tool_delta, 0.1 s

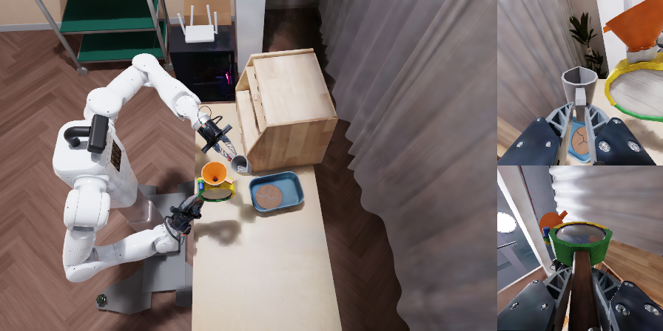R -187 1180 470, 62 -62 48, 68 73 7, 24. L -55 1068 596, 68 29 -68, -74 33 -59, 14. Camera 1431, 1 89 46, 100 -1 0

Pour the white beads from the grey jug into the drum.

R500500500500500500476 L551470492491505515486
